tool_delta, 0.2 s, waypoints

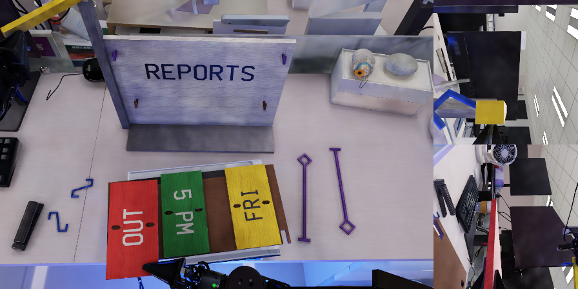R -106 711 140, -96 -1 27, 1 -100 -1, 5. L -318 450 461, 11 0 99, 0 -100 0, 0. Camera 899, 2 87 50, 100 -3 0

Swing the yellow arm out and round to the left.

R500500500501500500495 L501498502500500500500
